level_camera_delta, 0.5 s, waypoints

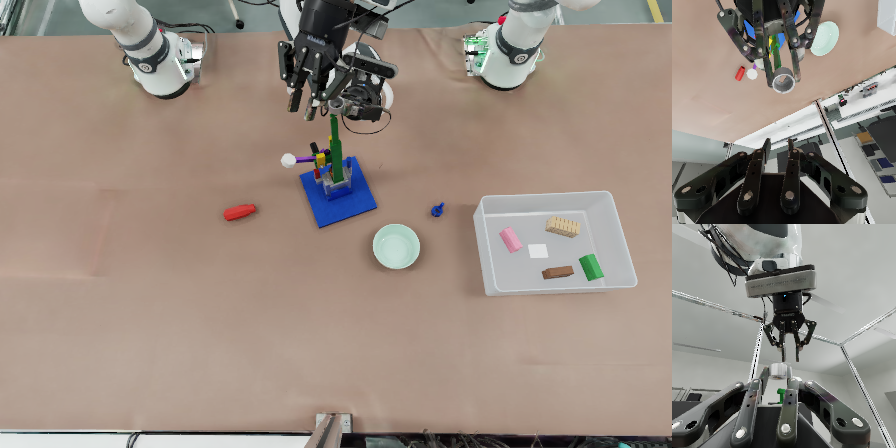R -21 627 467, -30 -72 -62, -90 0 43, 30. L -76 552 409, -33 71 -62, 83 -9 -55, 28. Camera 1022, -3 94 35, 100 4 0

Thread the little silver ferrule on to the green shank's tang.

R493508499504505498470 L500500500500500500501
